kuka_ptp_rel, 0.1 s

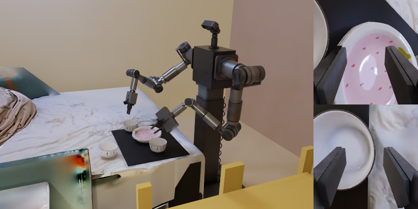R joints 143 -78 -109 -77 34 104 23, 565 -229 129, 29 21 -93, 1 -98 -22, 31. L joints -87 -97 148 -117 31 79 -80, 479 106 117, 69 -28 -67, 27 -76 59, 31. Camera 1038 1674 905, -32 -88 -34, -94 35 0

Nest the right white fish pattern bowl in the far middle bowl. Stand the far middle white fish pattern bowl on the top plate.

R: GRIP(30.8)
L: PTP_REL {A1 -2.95, A2 -0.79, A3 -2.28, A4 4.14, A5 -1.37, A6 -0.64, A7 2.69}
L: GRIP(30.7)
